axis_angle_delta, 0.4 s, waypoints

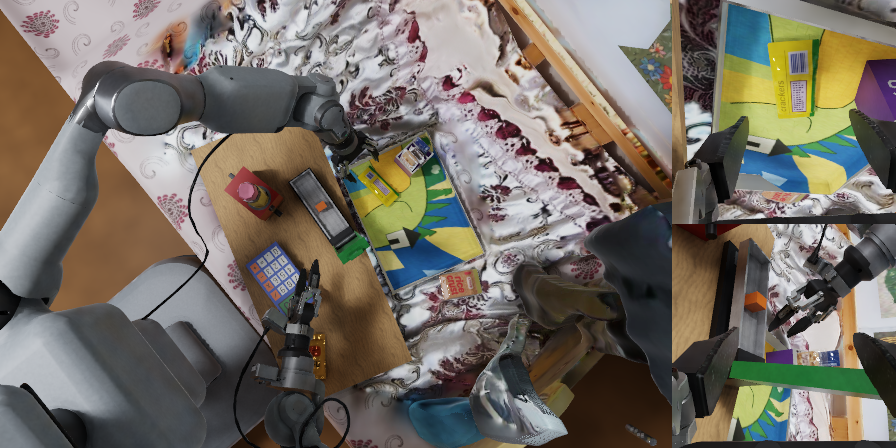R 361 -29 246, 69 64 -35, 47 -2 88, 73. L 594 66 110, 8 -49 -87, 99 9 4, 64. Camera 438 -45 1390, 2 5 -100, 78 -63 -1

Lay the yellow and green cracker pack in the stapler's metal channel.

right position: 0.0 0.0 0.0; gripper: 7.2
left position: 0.6 -2.5 -4.8; rotation: 0.74 -0.30 0.60 1.0; gripper: 6.5
